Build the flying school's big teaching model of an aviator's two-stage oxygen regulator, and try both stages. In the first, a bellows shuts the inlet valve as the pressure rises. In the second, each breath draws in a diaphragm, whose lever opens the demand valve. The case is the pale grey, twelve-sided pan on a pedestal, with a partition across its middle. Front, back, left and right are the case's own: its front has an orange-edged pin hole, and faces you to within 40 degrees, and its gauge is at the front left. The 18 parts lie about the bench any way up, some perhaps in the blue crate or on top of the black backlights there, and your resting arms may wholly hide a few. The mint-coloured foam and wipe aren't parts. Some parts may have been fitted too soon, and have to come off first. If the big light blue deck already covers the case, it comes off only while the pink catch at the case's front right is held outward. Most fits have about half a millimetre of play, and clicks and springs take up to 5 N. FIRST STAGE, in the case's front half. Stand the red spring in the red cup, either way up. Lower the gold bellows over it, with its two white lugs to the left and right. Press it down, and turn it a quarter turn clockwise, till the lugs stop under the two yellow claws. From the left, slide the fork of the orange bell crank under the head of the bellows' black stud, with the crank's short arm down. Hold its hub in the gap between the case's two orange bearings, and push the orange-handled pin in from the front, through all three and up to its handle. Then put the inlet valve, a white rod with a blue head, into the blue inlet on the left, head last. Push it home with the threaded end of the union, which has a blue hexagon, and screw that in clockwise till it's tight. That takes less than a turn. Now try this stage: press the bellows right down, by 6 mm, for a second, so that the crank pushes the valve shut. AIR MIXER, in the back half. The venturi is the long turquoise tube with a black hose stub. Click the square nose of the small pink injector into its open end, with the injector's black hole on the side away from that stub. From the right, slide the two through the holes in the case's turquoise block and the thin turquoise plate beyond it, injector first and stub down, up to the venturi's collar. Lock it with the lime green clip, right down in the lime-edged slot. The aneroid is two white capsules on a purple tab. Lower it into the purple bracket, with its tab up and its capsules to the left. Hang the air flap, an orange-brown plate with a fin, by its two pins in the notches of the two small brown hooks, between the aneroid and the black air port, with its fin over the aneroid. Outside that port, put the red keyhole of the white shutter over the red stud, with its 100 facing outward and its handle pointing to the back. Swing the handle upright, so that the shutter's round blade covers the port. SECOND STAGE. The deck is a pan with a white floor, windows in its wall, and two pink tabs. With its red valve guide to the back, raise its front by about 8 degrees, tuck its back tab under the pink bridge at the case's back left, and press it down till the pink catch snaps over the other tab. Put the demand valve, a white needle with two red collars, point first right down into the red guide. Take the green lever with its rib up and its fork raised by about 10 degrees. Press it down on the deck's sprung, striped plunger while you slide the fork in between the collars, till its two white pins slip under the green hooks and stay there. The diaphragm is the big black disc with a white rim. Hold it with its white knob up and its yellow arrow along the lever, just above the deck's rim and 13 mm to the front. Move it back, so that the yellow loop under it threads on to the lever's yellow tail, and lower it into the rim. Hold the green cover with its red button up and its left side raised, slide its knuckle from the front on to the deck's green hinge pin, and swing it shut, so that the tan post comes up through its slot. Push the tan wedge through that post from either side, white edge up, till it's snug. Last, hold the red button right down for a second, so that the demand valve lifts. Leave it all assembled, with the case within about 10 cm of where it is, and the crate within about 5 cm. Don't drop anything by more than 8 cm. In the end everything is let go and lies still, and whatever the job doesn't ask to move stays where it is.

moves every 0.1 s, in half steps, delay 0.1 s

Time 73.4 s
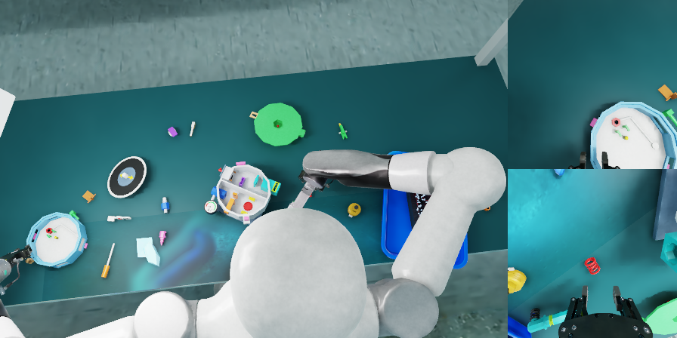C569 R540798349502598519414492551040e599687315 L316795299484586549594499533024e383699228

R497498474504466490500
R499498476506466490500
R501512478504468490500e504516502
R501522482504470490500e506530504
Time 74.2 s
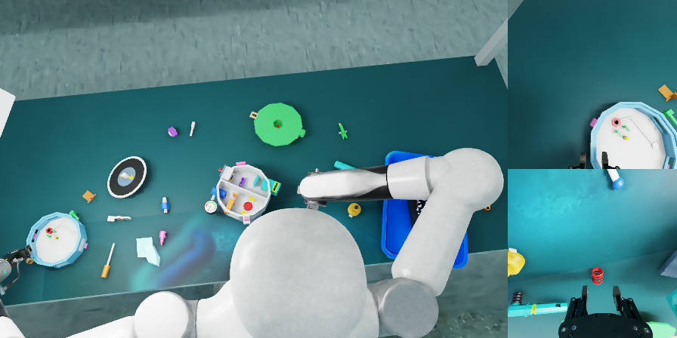C569 R539801343504596526402499518040e600690315 L316795299484586549594499533024e383699228

R502518498e512534501
R500520496
R502518498
R502516500
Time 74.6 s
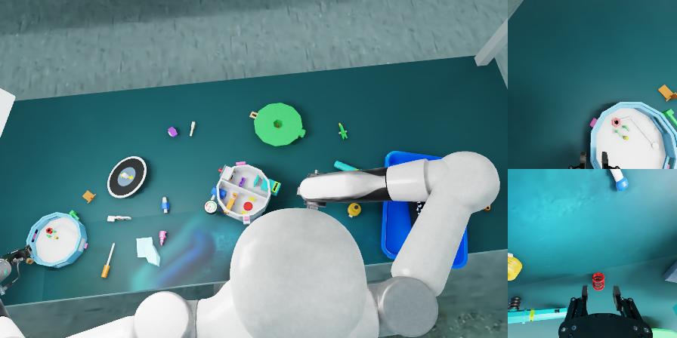C569 R540804343504596526402500518040e601694315 L316795299484586549594499533024e383699228

R502510498
R502506496e504514498
Re506512498
R500502496
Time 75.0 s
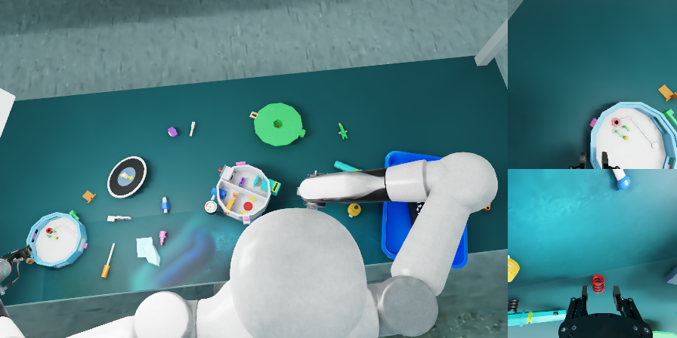C569 R540805344504596526402500517040e601696316 L316795299484586549594499533024e383699228

hold
hold
R504508502498494500500
R506516506498490500500
R508522506500492500500
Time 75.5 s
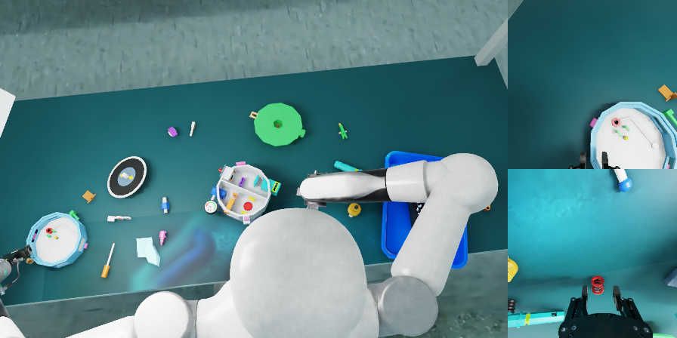C569 R540806344503597526401499515040e601697315 L316795299484586549594499533024e383699228

R506522504500494498500
R504518502e506524498
R500512500e510524496
R500512498
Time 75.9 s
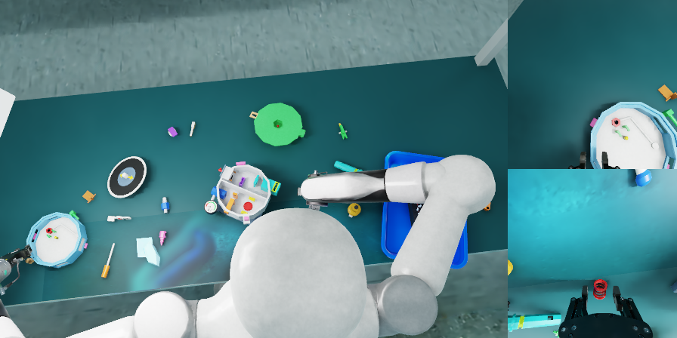C569 R540810345503597526401500511040e601699316 L316795299484586549594499533024e383699228

R500514502
R500514504
R498512502
R500508500500498500460
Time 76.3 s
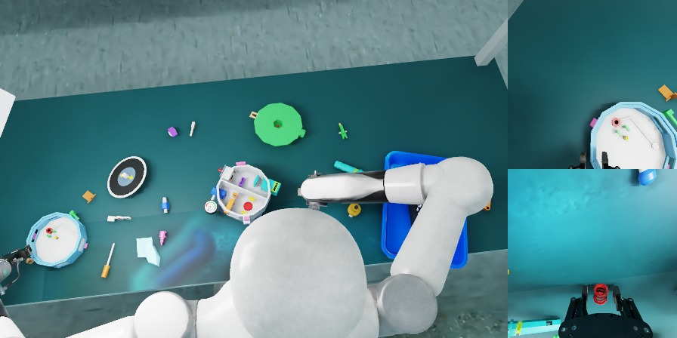C569 R541812346503597526401500511040e602702315 L316795299484586549594499533024e383699228

R500504498500498500460e506508496
R500502498498500500474
R500502496498500500480
R500502498500500500480
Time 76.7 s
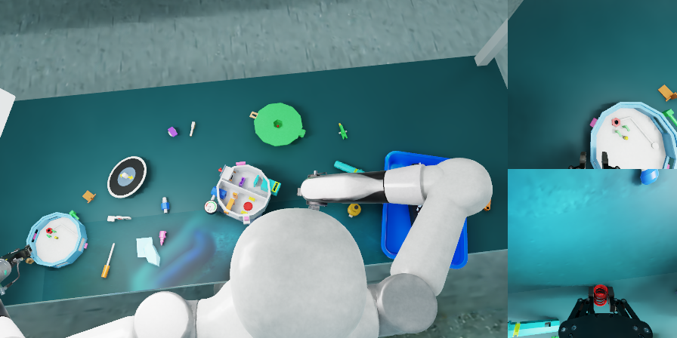C569 R540813346503597526401500511021e602703315 L316795299484586549594499533024e383699228

R500502498500500500480
hold
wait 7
R500478498 L518496503502508502509
R500454498 L534492508504516504509
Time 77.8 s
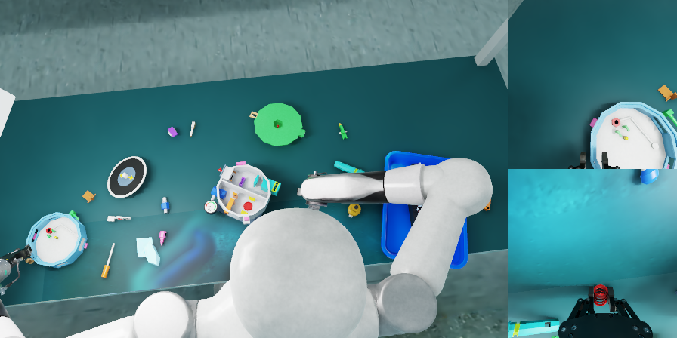C569 R541812345503597525401500511021e602702315 L317795299484586549595499532026e383699227

R490434504506492506490 L550488508508524506506
R484430501510484510490 L564484509510530508500
R490454502508490506490 L542490502506518504500
R484470501510484508490 L542490504506518502500
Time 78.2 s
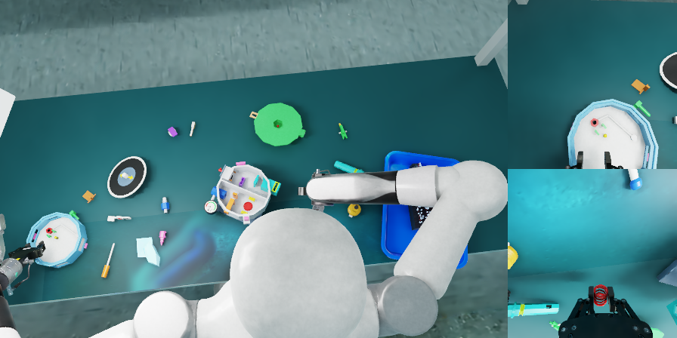C569 R539802344498596528400497504021e607697312 L327792302489582556599503516033e385698220

R474474495513474515490 L560486511508528506500
R486482491508484510490 L546490504506520504500
R486484491508484508490 L546490504506520504500
R476478493513474513490 L560486509508528508500e507478486
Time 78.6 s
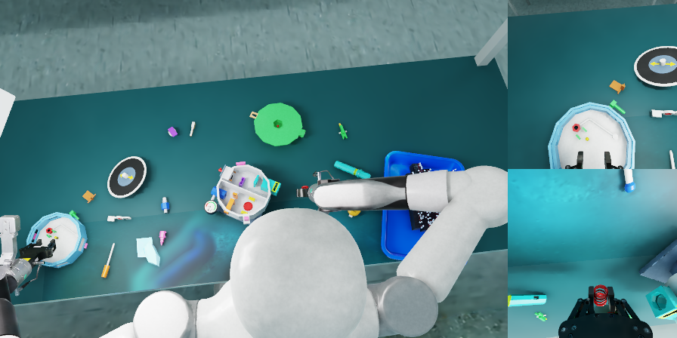C569 R535798343486593533401489490021e612696308 L337790304495579561600506500033e387696216

R486484491510482510490e529510475 L546490506506520504500e504478494
R488482491510482510490e531514471 L544494500504522504500
R476478489511476515490 L560488507508530508500
R484484491508484510490 L546490504504520504500
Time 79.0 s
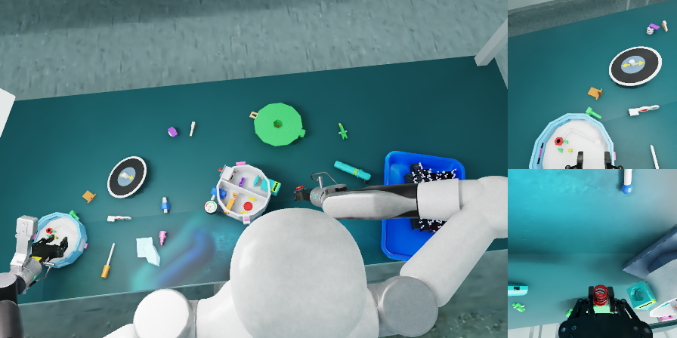C569 R531794341472588538406482472021e617697304 L348788306503575566598512481033e388693214

R486484493510482510490 L544490504504520504500
R476478491513474515490 L560486509508528508500
R488484491508484508490 L544490506506520504500
R488484493508484508490e523516473 L542490506506520504500e500482506
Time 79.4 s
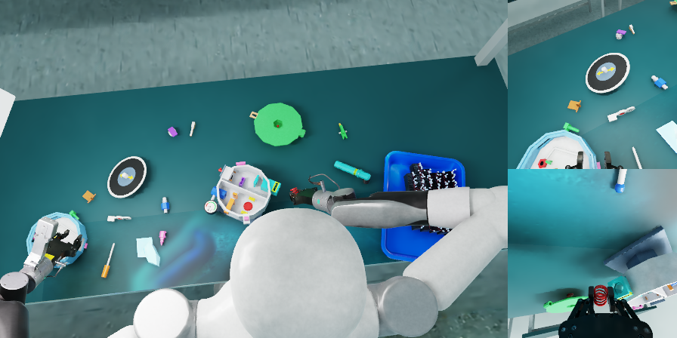C569 R527790339459583538413477457021e622697299 L359785308512573568592517466033e389692212

R476476491513474515490e528520465 L560488509510530506500e500478506
R486486491508484510490 L546496502504522504500
R486486491508484508490 L542492504504520504500
R476478489513474515490 L560486509508530508500
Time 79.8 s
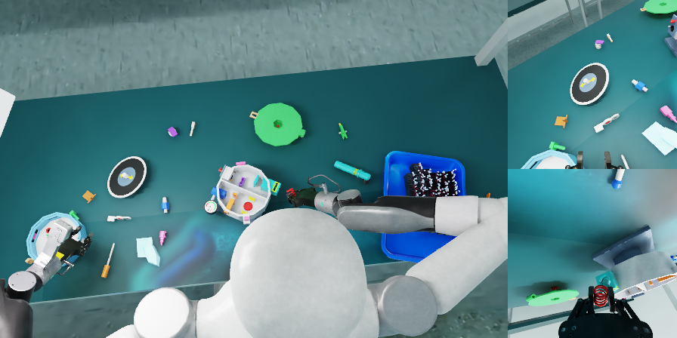C569 R523787337447576537422474443021e626699294 L368783310521570569585523452033e389689212

R488486493510482510490 L544490506506520504500
R490486496510484508490 L542490506506520504500
R478476493513476513490 L558486509508530506500e498486510
R488484497508484508490e511512482 L542490508506520504500e497486512
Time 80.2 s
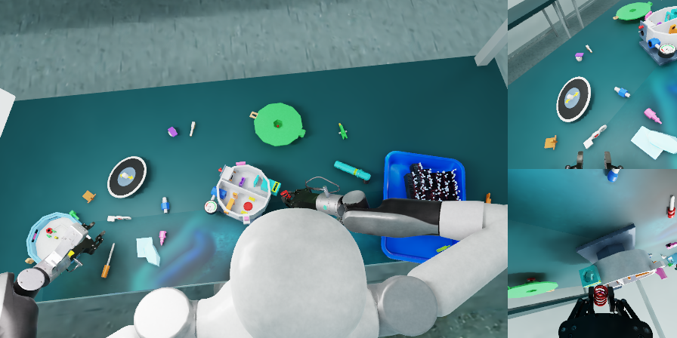C569 R519784335436569533434473430021e628700291 L377781311528568568575528440033e390689212

R488484499510484510490e509514484 L544494504506520504500
R478478493513476515490 L560488507508530506500
R488486497508484508490 L542490508506520504500
R488488495508484508490 L544490510506522504500
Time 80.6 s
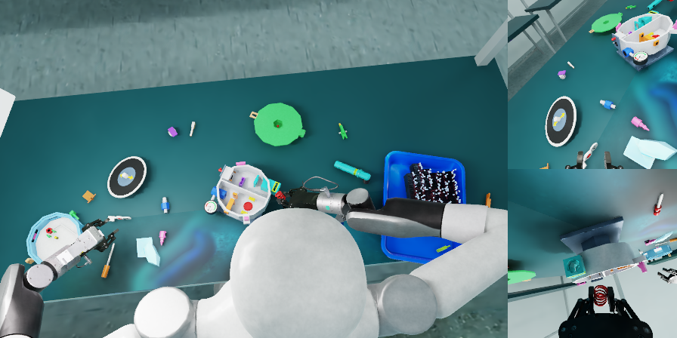C569 R514779332425560527450474418021e629702288 L389778313539565565560535428033e389687214

R480480491513476515490 L560486511510530506500
R488488495510484510490 L544488510506520504500
R486488495510482508490 L542490510506520504500e495494516
R476480489513474513490 L560486511510532506500e491496520
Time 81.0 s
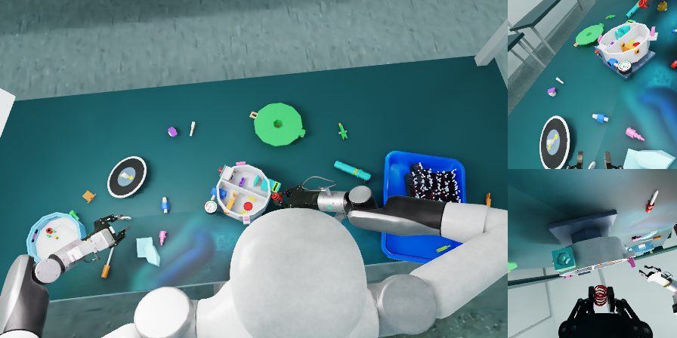C569 R511776331417552519464476410021e629702289 L399776315547564561546541421033e388688215

R486486497510484508490 L544494506506522504500
R488490497508486506490 L542492506506520504500
R482484493510482510490 L558488509508530506500
R488488499506488506490 L544488510506522504500
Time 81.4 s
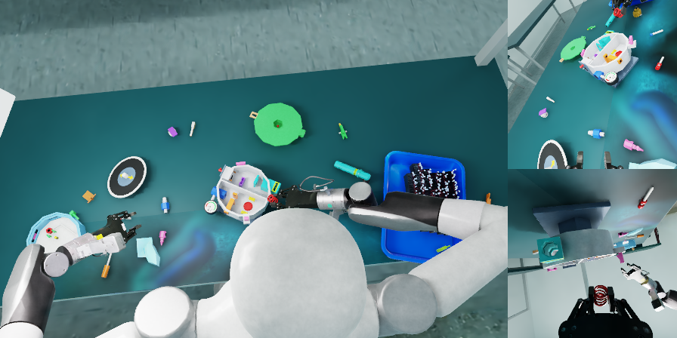C569 R508773328411545510479481404021e628702291 L409774317556563554529547416033e387688218

R490490500506488506490 L544488510506522504500
R484484495510484508490e494510510 L560486509508530506500
R488490497508490506490e496510506 L544488510508522504500
R496496502 L542490510508522504500
